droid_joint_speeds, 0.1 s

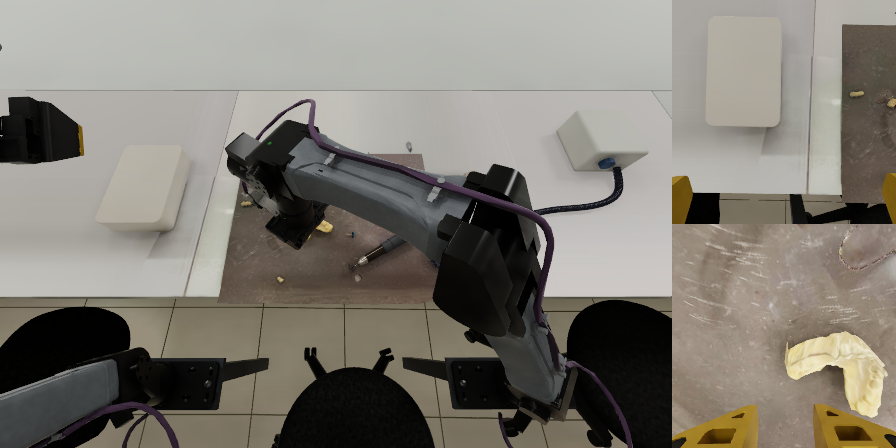R joints 55 135 119 -73 0 -1, 267 66 58, 1 1 -100, 82 -57 0, 24. L joints 14 77 98 -83 6 11, 274 361 309, 48 1 -88, 3 -100 0, 93. Camera 55 0 555, 42 0 -91, 0 -100 0

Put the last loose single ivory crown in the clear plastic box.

[0.43, 0.10, -0.11, 0.16, -0.04, 0.23, 0.73, 0.00, 0.00, 0.00, 0.00, 0.00, 0.00, 0.00]
